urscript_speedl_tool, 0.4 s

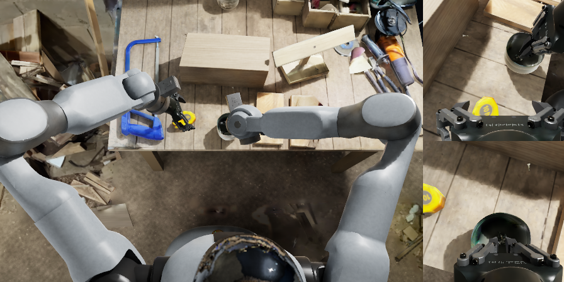R 68 1133 418, -8 94 32, 97 0 26, 13. L -68 1069 431, 44 89 12, 33 -4 -94, 101. Camera 1169, 0 95 30, 100 0 0

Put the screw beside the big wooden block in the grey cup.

speedl(in_tool([0.113, 0.059, -0.095, 0.01, 0.25, 0.00]), a=5) # right
rq_move(221) # right
speedl(in_tool([0.000, 0.000, 0.000, 0.00, 0.00, 0.00]), a=5) # left
rq_move(0) # left
